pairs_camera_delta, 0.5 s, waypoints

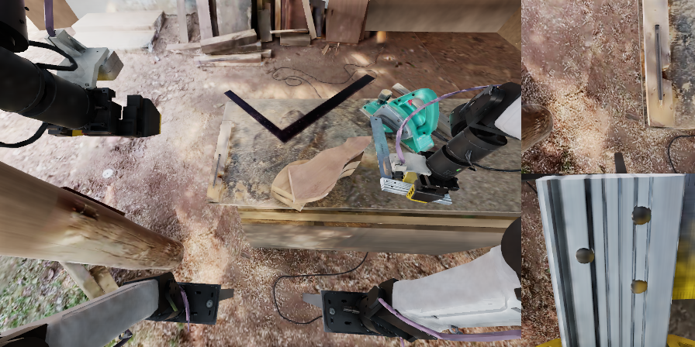R 383 38 477, -5 57 82, 21 -80 56, 36. L -243 -84 335, 6 4 100, 100 1 -6, 94. Camera 545, -3 -52 -85

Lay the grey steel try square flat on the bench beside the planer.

R: position x=+14 y=+14 z=+45 rotation rx=+2.6 ry=+1.4 rz=-4.8 grip=-36 | L: position x=+0 y=+0 z=+0
